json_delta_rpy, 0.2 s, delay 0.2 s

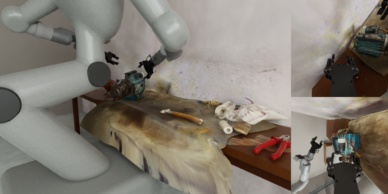R 374 107 186, 3 86 -51, 15 -50 -85, 69. L 345 370 247, 89 -22 -41, -44 -64 -63, 47. Camera -341 -796 283, 62 76 -21, 78 -63 0

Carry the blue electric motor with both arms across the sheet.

{"right": {"grip": 1.00}, "left": {"position": {"x": 12.9, "y": -26.3, "z": 11.4}, "rotation": {"roll": -8.7, "pitch": -3.2, "yaw": 4.9}}}
